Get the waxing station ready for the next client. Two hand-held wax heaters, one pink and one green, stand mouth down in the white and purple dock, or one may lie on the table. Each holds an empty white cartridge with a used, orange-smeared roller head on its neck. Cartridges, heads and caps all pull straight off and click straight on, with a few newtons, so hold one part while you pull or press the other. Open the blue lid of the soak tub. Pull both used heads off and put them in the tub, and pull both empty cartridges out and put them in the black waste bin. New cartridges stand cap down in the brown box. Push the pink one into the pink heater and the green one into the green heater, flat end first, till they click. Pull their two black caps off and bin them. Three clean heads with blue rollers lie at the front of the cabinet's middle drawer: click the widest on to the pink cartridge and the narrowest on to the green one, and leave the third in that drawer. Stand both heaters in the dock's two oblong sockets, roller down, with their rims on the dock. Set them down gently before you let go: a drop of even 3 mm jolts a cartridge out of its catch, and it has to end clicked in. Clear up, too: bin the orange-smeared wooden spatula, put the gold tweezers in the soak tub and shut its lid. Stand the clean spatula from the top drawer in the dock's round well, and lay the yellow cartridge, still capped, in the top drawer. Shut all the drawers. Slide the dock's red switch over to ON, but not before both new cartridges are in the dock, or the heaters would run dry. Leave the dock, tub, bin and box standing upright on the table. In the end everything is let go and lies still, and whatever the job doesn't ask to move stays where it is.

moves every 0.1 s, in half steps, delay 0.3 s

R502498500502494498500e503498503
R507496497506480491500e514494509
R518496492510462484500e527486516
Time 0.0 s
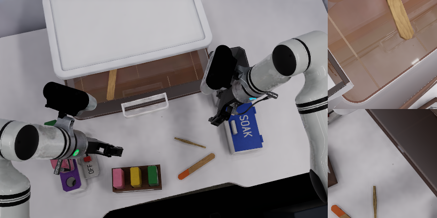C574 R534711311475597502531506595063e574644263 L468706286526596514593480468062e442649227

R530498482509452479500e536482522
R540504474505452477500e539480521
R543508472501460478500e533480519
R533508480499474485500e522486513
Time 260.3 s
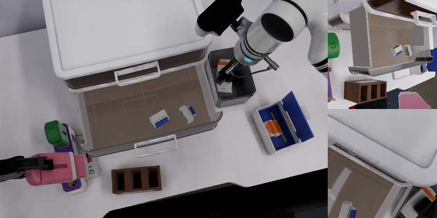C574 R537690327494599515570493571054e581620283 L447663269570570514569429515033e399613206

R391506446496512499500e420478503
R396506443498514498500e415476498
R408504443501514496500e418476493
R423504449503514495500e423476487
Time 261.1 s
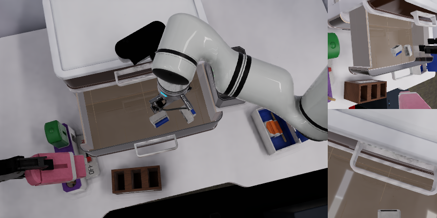C574 R503692309500599513584493554054e555613283 L447663269570570514569429515033e399613206

R498500500
hold
hold
hold
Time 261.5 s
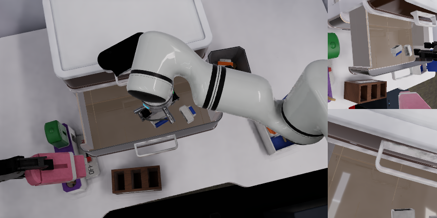C574 R499692306502599515585491551054e549611281 L447663269570570514569429515033e399613206

R500512498
R500524500
R500532498
R500532498
R500532498
R502532498
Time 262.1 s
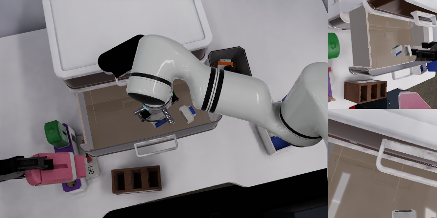C574 R498695306502599515586490551054e548612281 L447663269570570514569429515033e399613206

R502532498
R502524498
R500524498
R500528500
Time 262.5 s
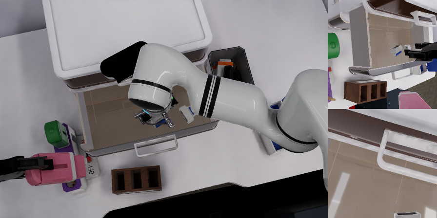C574 R498701306502599515586490551054e548615280 L447663269570570514569429515033e399613206

R502532498
R502532498e498502498
R500530498e497502497
R498526502
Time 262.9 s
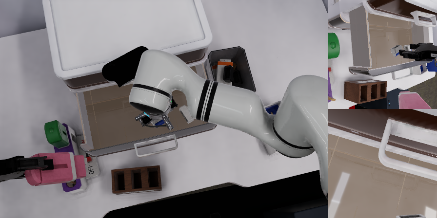C574 R498706306502599515586490551054e547617278 L447663269570570514569429515033e399613206

R498528500
R500524498
R502520498
R502520498
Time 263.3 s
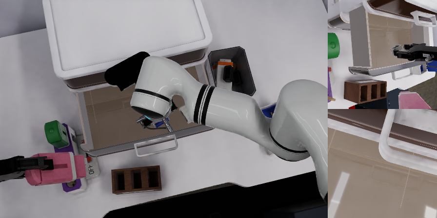C574 R498712306502599515586491551054e546618277 L447663269570570514569429515033e399613206

R500514498500500500460
R500506498500498500460
R500502500500498500460
R502502500500500500460
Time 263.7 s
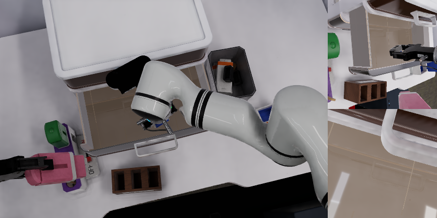C574 R498716306502599515586491551049e546620276 L447663269570570514569429515033e399613206

R502500500500500500460
R502490500
R502478500
R500470500e507474516
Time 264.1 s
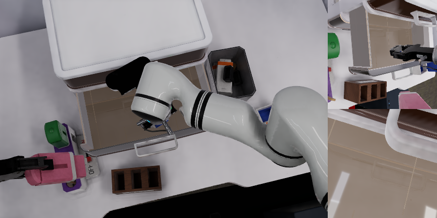C574 R498716305502599515585490552044e546620276 L447663269570570514569429515033e399613206

R500468500e506472518
R497466503
R499468504
R500468502
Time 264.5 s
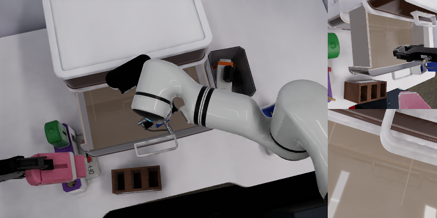C574 R499712305502599515585491551044e547617278 L447663269570570514569429515033e399613206

R500468502
R500480502
R498480502
R498474498
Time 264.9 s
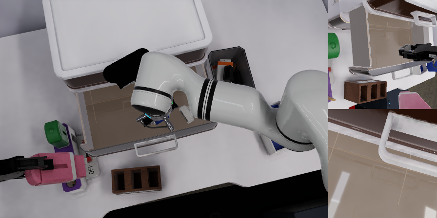C574 R499706305502599515585490552044e548614280 L447663269570570514569429515033e399613206

R498468500
R500468502
R500468502
R500468502
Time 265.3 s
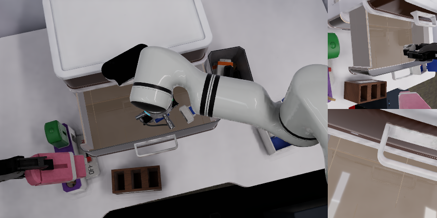C574 R499702305502599515585490552044e548612281 L447663269570570514569429515033e399613206

R498468500
R498468500
R498480500
R500492502
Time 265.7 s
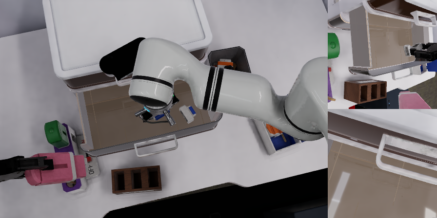C574 R499696305502599515585490552044e549609282 L447663269570570514569429515033e399613206

hold
hold
hold
hold
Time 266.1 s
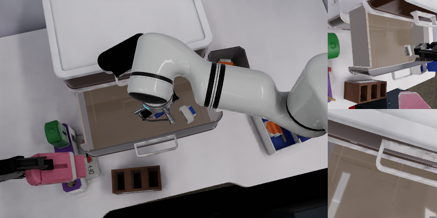C574 R499692305502599515585490552044e550607283 L447663269570570514569429515033e399613206

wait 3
R494502499499496504490e509504504
R480508498497482516490e531514509
R464512496496466528490e558526515
R457508493498458536490e581536513
R455498490503454544490e594542508
R462484488508454547490e602542500
R472472488514462542490e596536492
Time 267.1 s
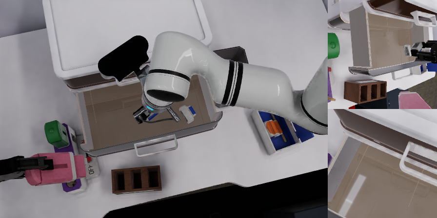C574 R492693304485598512574503567044e557610284 L447663269570570514569429515033e399613206

R482470488513472534490e576528488
R491478492509484522490e549518490
R500492500502496509490e522508494
hold
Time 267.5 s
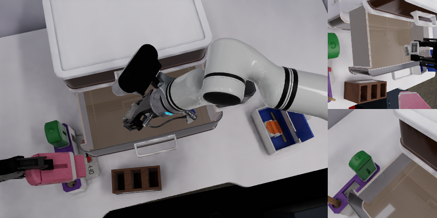C574 R484689301453588509545515588044e575617285 L447663269570570514569429515033e399613206

hold
hold
hold
R495504493502496502490e502504498
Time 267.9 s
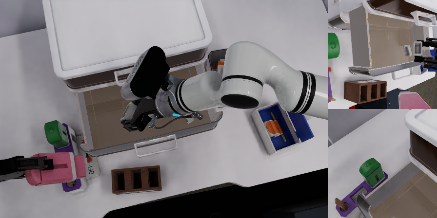C574 R483686300446584509539516591044e580619284 L447663269570570514569429515033e399613206

R482508478509484508490e506512493
R463510453515468516490e511522488
R450508430518460522490e512528482
R444502416520456529490e515532479
R446492409520456531490e517532477
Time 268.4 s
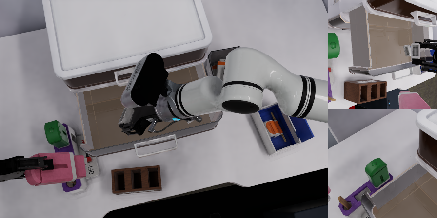C574 R480687297443581508530512594044e581621283 L447663269570570514569429515033e399613206

R453482412518464530490e513530478
R463478426515472526490e510524482
R477484454509484516490e507516487
R490492481503494507490e503506495
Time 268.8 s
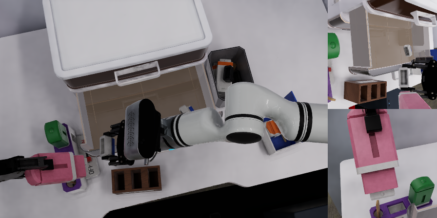C574 R470687280427568499497499600044e584627279 L447663269570570514569429515033e399613206

R499498496
hold
hold
hold
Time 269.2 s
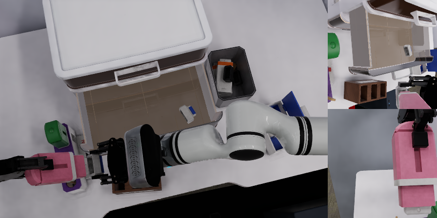C574 R466685272421561494487493599044e585630277 L447663269570570514569429515033e399613206

R496492499
R493486496499500496490
R489484496
R487484495
R489488496
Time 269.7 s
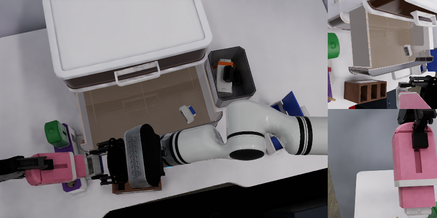C574 R466684272421561494488494599044e585629277 L447663269570570514569429515033e399613206

R489486496
R489488496
R487486495
R488488497
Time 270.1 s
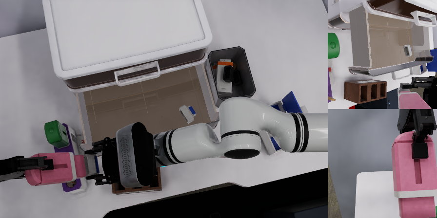C574 R464681272422562494487494599044e582628278 L447663269570570514569429515033e399613206

R495496497
R497494497
R496494499
R496494499
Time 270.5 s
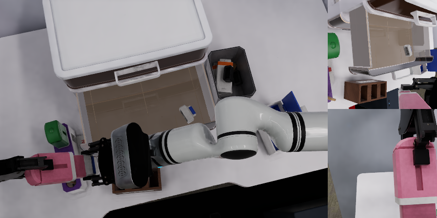C574 R462680271422563494487494599044e580628279 L447663269569570514569429515033e399613206

R496494499
R496494499
R496496499
R496496499
R496496499
R498496500
R498496500
R498496500
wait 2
R498498498500498502515
R498498498500498502515
R498498500500500500512
R512518503501500494500
R508512500
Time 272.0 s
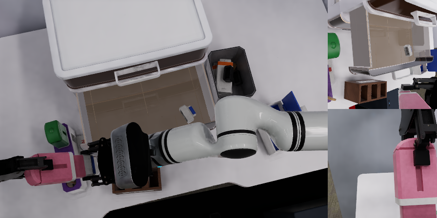C574 R461679271421561493486494599050e580627279 L447663269569570514569429515033e399613206

R506508501
R503506503
R512498503
R522488503
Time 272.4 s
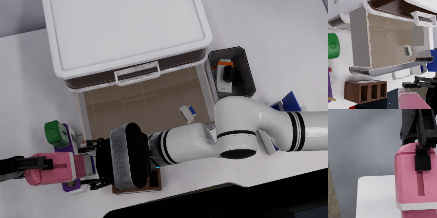C574 R461679271421561493486493599057e580627279 L447663269569570515569429515033e399613206

R524482503
R522484505
R522484505
R522482505
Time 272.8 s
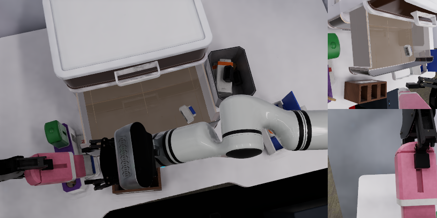C574 R464678271422562493486493599057e582626280 L447663269569570515569429515033e399613206

R523482505
R518488504
R507496504
hold
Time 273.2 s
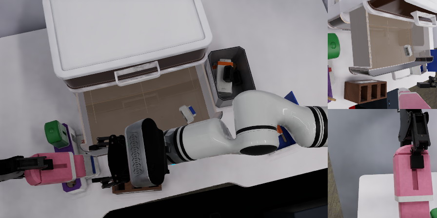C574 R468674272422562493486493599057e586624280 L447663269569570515569429515033e399613206

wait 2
L502506500497500503490e501498506
L508522502490502510490e501494523
L514540503481504521490e502486546
L513554507477504532490e505478562
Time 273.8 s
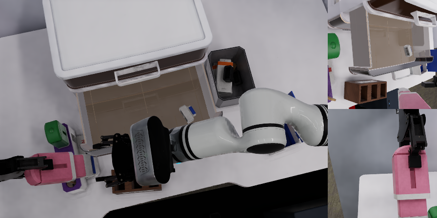C574 R470673272422562493486493599057e588623280 L447664269569571514569429515033e399613207

L504560511477504542490e511470574
L490558518481502551490e515462581
L476550526488502555490e522456580
L466538536496502554490e525454575
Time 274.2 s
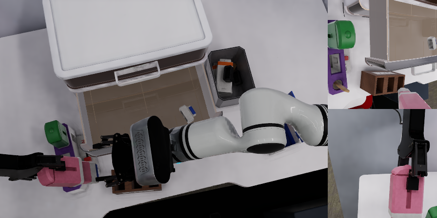C574 R470673272422562493486493599057e588623280 L450673269556583501580445525033e400610216

L458526542505500552490e529454566
L459512546511500545490e526458553
L465502539511500535490e522464540
L478496528508500520490e515476524
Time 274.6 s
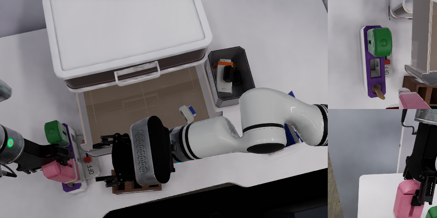C574 R470673272422562493486493599057e588623280 L446683273525596493593478529033e403603230

L489496514504500509490e506490510
L492498507
L495498503
L496498501
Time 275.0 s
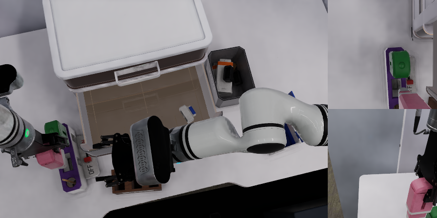C574 R470673272422562493486493599057e588623280 L440685280501600499596499529033e408596239

L496500501
hold
hold
hold
hold
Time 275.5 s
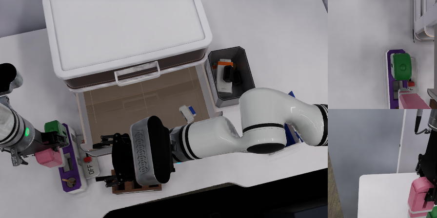C574 R470673272422562493486493599057e588623280 L440685280500600499596500529033e408596239

R508504500499500496500 L498512500
R515510499500500492500 L500524500
R515510499502498492500 L502530498
R513510497501498494500 L502530498
R515512497502498492500 L500530500
R515512497502498492500 L500532498
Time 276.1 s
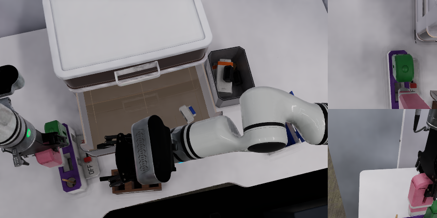C574 R472674272424565493486494599057e588622281 L439688281499600500596501529033e408597239

R511508498501498494500 L500524498
R511508496499498494500 L500522498
R513510497500498492500 L500526500
R509508498 L500520498
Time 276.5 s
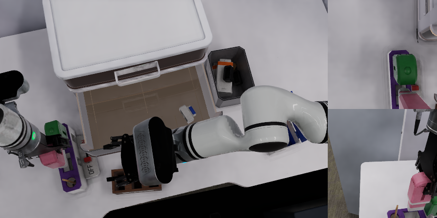C574 R475677272427568493485494599057e588621282 L439693280499600500596501529033e409601239

R508508500501500496500 L500514498
R513510499501500494500 L500514500498500500490
R515510497502498492500 L500516498
R513510499502498492500 L500514498
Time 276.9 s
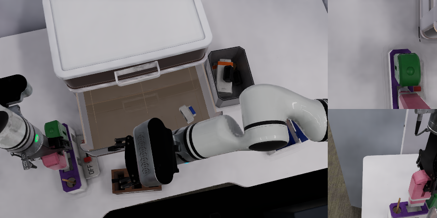C574 R477678272430571492484495599057e588619282 L439697280499600500596501529033e409603239

R513510499500498492500 L502514500
R515512497500498492500 L500514500
R515512499502498492500 L502514498
R515512499502498492500 L500514498
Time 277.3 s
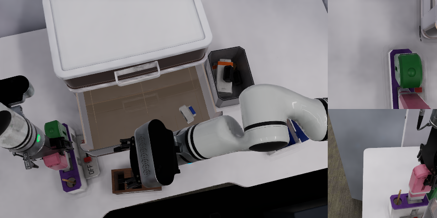C574 R480680272434575492483495598057e588618283 L439699280499600499596501529033e410604239

R513510499501498494500 L500514498
R513510499499498494500 L500512500
R515512499500498492500 L500516498
R515512499502500492500 L500522498
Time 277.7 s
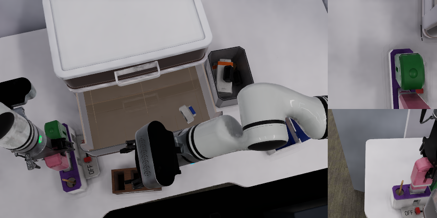C574 R483683271438578492482496598057e587617284 L439702280499600499596501529033e410606239

R515512499502500492500 L500524498
R515510499502498492500 L502524498
R515510499502498492500 L502524498
R515512499502498492500 L500524498
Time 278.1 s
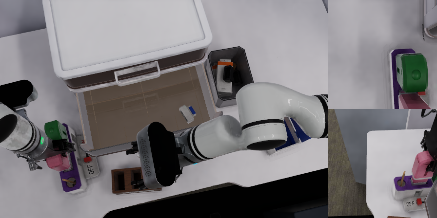C574 R486685271442581492481497598057e587616284 L439705280499600499596501529033e410608239

R513512499500498492500 L500524500
R515510499500498492500 L500524498
R515510499502498492500 L502518498
R515512499502498492500 L502514498
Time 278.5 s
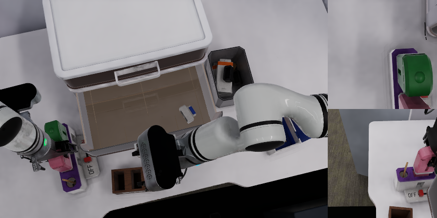C574 R489687271447584492479497598057e586614285 L439710280499600499596501529033e411610239

R513512499501500494500 L502512500
R513512499501500494500 L500512498
R509506498 L500508498
L500506498
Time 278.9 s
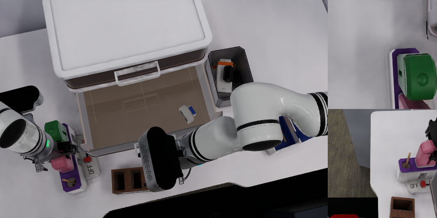C574 R492690271452587492479498598057e585613285 L439713281499600499596501529033e412612239

L500506498500500498514
L500506498500500498514
L500504498500500500511
hold
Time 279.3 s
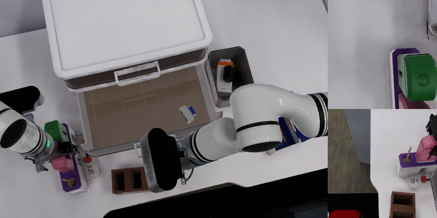C574 R494691271454588492479498598057e584613286 L439713281499600499596501529033e412612239

hold
hold
hold
R504504501499498496500 L500490500
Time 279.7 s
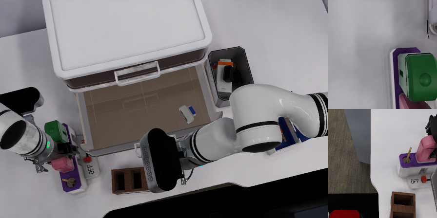C574 R493691271454588492478498598057e584613286 L439714280500600499596501529045e412613239

R510508500499498494500 L500480500
R512510501501500494500 L500474502
R513510499501500494500 L499476504
R509508498501498494500 L499478504
R506506499 L498480502
R506506499499500496500 L498484502
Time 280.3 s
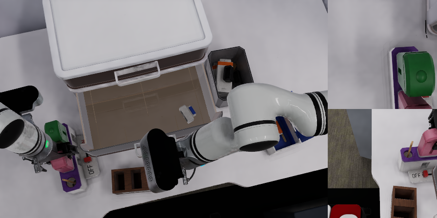C574 R496692271457590492478499597057e583613286 L439711280500600499596501529045e411611239

R508506500 L500486502
R506506501501500496500 L500484502
R506506499 L500484502
R504504501500498498500 L499486504
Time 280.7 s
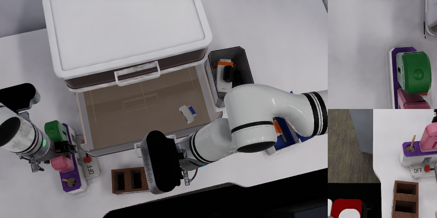C574 R497694270460591491477499597057e582612286 L439707280499600498596501529045e411609239

R504504499 L500488502
R506504501499500496500 L500488502
R506504501 L498490502
R502504500 L499490504
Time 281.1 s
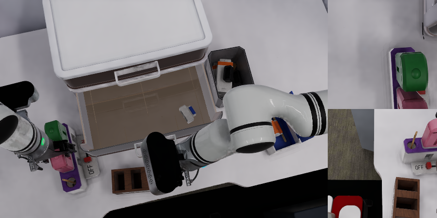C574 R498694270462592491476499597057e582612286 L439705280500600499596501529045e410608239

R502504498 L500490502
R502504498500500498500 L500492502
R502502500 L500492502
R502502500 L500492502
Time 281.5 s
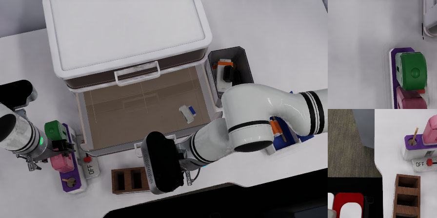C574 R499695270464593491476500597057e581612286 L439704280499600498596501529045e410607239

L500492502
R504502501500500498500 L500492502
R504504501 L500492502
R502504500 L500492502
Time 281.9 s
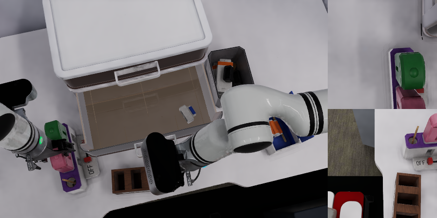C574 R500695270464593491476500597057e581612286 L439703280500600499596501529045e410606239

R502502500 L500492502
R502502500500500498500 L500492502
R504504501 L500492502
L500492502
